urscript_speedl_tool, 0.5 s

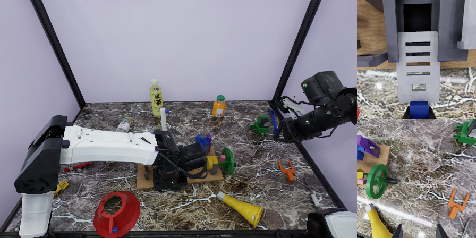R 324 430 409, -21 88 42, 96 10 27, 35. L -34 586 329, -2 98 21, 99 0 11, 18. Camera 653, -1 65 76, 100 1 0

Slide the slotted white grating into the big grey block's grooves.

speedl(in_tool([0.000, 0.000, 0.000, 0.00, 0.00, 0.00]), a=5) # right
rq_move(161) # right
speedl(in_tool([-0.003, 0.001, -0.001, 0.00, -0.02, 0.02]), a=5) # left
rq_move(248) # left
